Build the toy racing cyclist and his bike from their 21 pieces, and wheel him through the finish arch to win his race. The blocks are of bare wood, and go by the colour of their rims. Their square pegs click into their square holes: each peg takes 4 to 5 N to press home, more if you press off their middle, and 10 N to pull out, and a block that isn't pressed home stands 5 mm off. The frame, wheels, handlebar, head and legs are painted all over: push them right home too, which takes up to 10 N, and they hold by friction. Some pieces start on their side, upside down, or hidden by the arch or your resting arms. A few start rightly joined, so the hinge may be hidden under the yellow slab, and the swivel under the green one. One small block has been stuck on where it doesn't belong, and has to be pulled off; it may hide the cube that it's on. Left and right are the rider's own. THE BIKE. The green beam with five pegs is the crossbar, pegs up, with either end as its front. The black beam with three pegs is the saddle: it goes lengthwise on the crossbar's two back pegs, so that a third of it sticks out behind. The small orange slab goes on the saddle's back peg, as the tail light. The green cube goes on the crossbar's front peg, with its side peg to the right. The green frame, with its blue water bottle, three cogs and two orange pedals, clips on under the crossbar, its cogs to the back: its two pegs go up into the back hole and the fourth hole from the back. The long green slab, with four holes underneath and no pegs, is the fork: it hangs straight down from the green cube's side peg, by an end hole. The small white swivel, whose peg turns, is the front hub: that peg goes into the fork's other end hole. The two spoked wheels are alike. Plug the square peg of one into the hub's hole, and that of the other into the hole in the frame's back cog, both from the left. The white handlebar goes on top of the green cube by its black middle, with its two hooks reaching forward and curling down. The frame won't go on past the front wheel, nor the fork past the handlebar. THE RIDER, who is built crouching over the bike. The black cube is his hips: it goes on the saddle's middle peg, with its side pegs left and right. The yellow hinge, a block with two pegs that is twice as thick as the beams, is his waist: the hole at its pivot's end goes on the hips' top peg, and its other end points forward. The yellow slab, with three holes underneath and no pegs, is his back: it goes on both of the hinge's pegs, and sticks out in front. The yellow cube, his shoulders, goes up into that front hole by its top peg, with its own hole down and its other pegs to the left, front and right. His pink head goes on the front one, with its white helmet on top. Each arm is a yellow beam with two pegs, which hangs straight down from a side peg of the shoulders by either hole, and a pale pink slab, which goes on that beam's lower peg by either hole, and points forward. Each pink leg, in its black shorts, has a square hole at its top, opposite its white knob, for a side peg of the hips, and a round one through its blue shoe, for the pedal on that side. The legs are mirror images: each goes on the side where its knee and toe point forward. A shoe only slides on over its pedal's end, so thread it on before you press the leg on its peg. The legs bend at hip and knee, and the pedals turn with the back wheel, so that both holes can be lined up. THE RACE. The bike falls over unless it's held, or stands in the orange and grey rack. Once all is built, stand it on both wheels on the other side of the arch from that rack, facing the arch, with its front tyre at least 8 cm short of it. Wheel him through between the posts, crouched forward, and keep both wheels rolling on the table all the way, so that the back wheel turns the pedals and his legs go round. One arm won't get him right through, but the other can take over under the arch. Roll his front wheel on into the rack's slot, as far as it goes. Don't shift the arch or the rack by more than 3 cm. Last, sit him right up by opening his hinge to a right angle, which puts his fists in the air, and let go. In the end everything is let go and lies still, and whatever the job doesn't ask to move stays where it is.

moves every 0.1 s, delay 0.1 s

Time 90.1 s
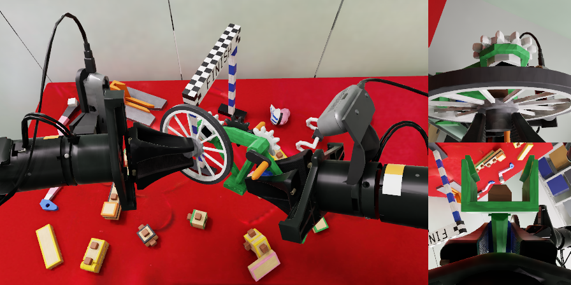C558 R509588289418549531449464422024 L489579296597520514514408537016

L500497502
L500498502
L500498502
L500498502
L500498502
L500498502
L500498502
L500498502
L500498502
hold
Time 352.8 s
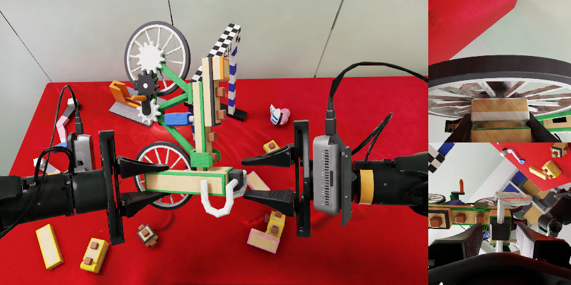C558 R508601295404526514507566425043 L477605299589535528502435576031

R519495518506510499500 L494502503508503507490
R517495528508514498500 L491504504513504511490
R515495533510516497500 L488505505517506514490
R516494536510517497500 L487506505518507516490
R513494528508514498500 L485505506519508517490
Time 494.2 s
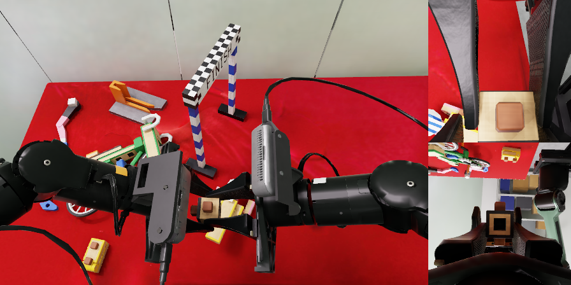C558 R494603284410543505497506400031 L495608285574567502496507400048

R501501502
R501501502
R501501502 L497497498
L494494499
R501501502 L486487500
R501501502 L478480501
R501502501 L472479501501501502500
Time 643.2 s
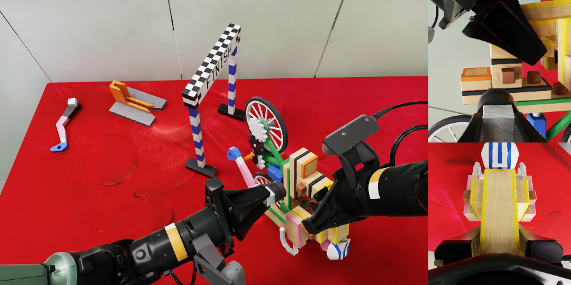C558 R537619293470592525419489443031 L516610291586505551511595471019

R495493508504502503490
R495493508504502504490
R495493508504502504490
R495493508504502504490
R495493508504502503490
R495493508504502503490
R495493508504502504490
R495493508504502504490
R495493508504502504490
R495493508504502503490
R495493508504502503490
R495493508504502504490
R495493508504502504490
R495493508504502504490
R495493508504502503490
R495492509504502503490
R495492509504502504490
R495493509504502504490
R495493508504502504490
R495493508504502503490
R495493508504502503490
R495493508504502504490
R495493508504502504490
R495493508504502504490
R495493508504502503490
R495493508504502503490
R495493508504502504490
R495493508504502504490
R495493508504502504490
R495493508504502503490
R495493508504502503490
R495493508504502504490
R495493508504502504490
R495493508504502504490
R495493508504502503490
R495493508504502503490
R495493508504502504490
R495493508504502504490
R495493508504502504490
R495493508504502503490
R495493508504502503490
R495493508504502504490
R495493508504502504490
R495493508504502504490
R495493508504502503490
R495493508504501503490
R495493508504502504490
R495493508504502504490
R495493508504502503490
R495493508504502503490 L501501499
R495493508504502504490 L502502498499499500490
R495493508504502504490 L503506496498498499490
R495493508504502504490 L503508494496498498490
R495493508504502503490 L502508495496497498490
R495493508504501503490 L500507496497498499490
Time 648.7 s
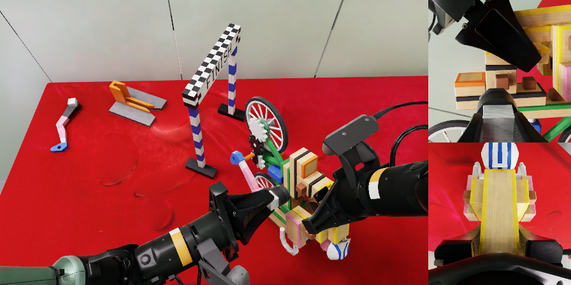C558 R537619293470592525418489443031 L518611289585505552513594470019

R495493508504502504490 L498506498
R495493508504502504490 L498505499
R495493508504501503490 L497505499
R495493508504502503490 L497505499
R495493508504502504490 L497505499
R495493508504502504490 L497505499
R495493508504502504490 L498505499
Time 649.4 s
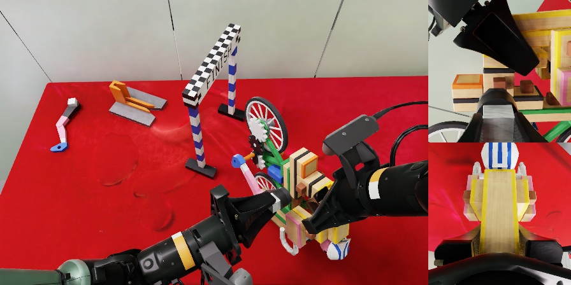C558 R537619293470592525418489443031 L518612289585504553514594469019

R495493508504502503490 L498504500
R495493508504501503490 L499502500
R495493508504502504490
R495493508504502504490
R495493508504501503490
R495493508504502503490
R495493508504502504490
R495493508504502504490
R495493508504502504490
R495493508504502503490
R495493508504502503490
R495493508504502504490
R495493508504502504490
R495493508504502504490
R495493508504502503490
R495493508504502503490
R495493508504502504490
R495493508504502504490
R495493508504502504490 L501500501
R495493508504502503490
R495493508504502503490 L504501503501502499490
R495493508504502504490 L506502504501503499490
R495493508504502504490 L509501505501504498490
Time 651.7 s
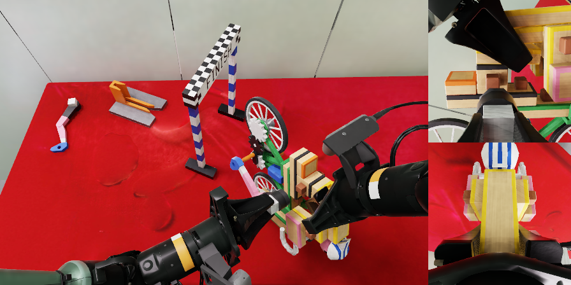C558 R537619293470592525418489443031 L518614289585506553513594468019

R495493508504502504490 L511497506501504497490
R495493508504502503490 L512494505500502497490
R495493508505501503490 L512492503500500498490
R495493508505501503490 L511492500499496499490
R494493507504500503490 L511494498498494500490
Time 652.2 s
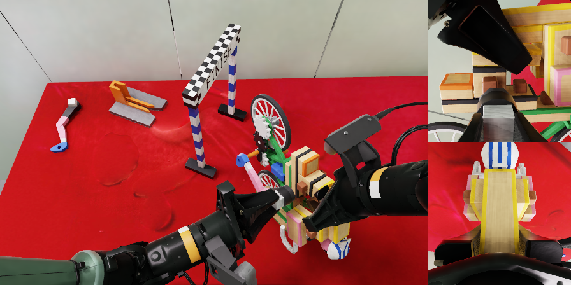C558 R538619294471592525417489445031 L521614291586505551513594468019

R493493507504500504490 L508496499498495501490
R493493507504500504490 L506497501499497501490
R493493507504500504490 L504497501
R493493507504500504490 L504496501
R493493507505500504490 L504495500
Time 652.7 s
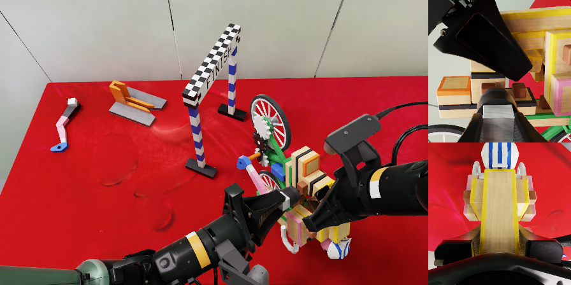C558 R538619294471592525417489445031 L522614291583508556513594467019

R494493506504500503490 L504495500
R495494506504500503490 L503495500
R495494505504500503490 L503495500
R495494505504500503490 L503495500
R495494505504500503490 L503495500
R495494505504500503490 L503495500
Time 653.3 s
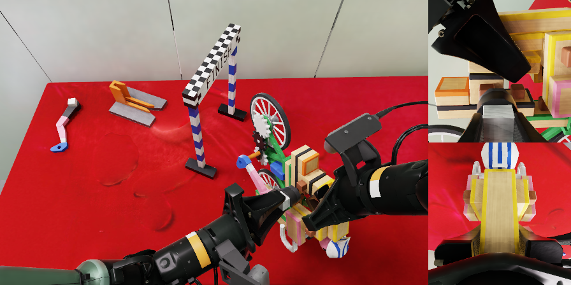C558 R538619294470592526417489445031 L523614291583508556513594467019

R495494505504500503490 L503496500
R496495505503500502490 L502497500
R497497503 L502497500
R497498501 L501498500
R498498501 L501498499
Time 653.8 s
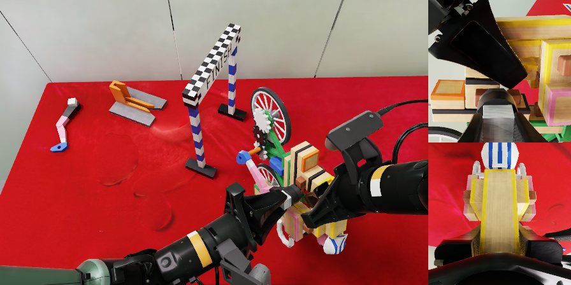C558 R537618295469591528417488445031 L523613291583508556513594468019

R498498501 L501498500
R498498501 L501498500
R498498501 L501498500
R498498501 L501498500
R498498501 L501498500
R498499501
R498499501
R498499501
R498499500
R498499500
hold
L498500499
R498499500 L496501499
R498499500 L492499497
L488499495500502500490
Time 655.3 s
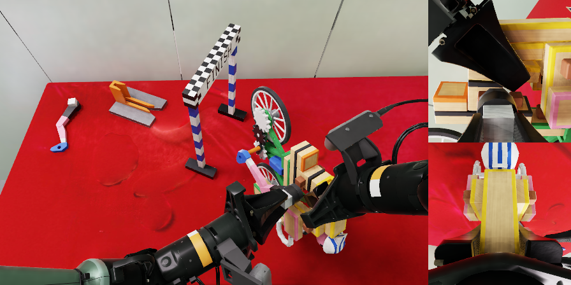C558 R537617295469590529417489445031 L523612291583507556514594468019

L486497494499506498490
L486497493499509497490
R502501501 L489497494499508498490
R502501501 L491498494499507498490
R502501501 L494500496499504499490
